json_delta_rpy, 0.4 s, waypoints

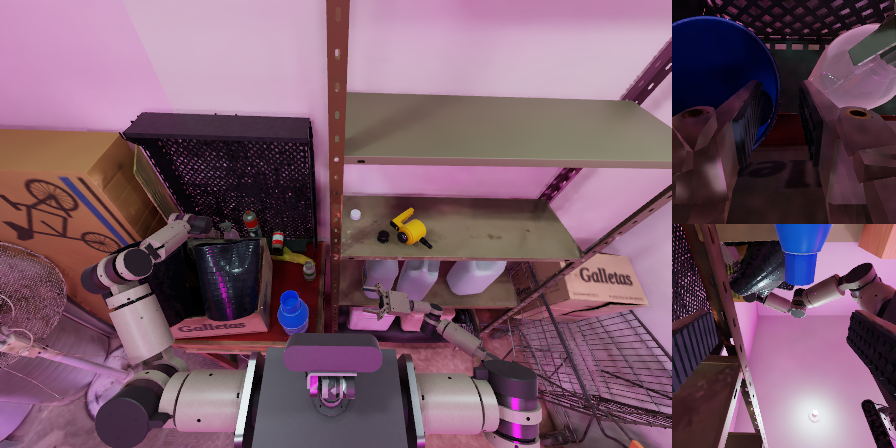R 337 -116 199, 0 96 27, -100 0 0, 75. L 627 527 165, 45 2 -89, 2 -100 -1, 23. Camera -69 10 1147, 62 -2 -78, 1 -100 3

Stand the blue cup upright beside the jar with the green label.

{"right": {"position": {"x": -0.3, "y": 0.0, "z": 0.0}, "rotation": {"roll": -0.2, "pitch": 0.2, "yaw": -0.1}}, "left": {"position": {"x": 0.0, "y": 0.0, "z": -6.0}, "rotation": {"roll": -0.1, "pitch": 0.1, "yaw": 0.1}, "grip": 0.00}}
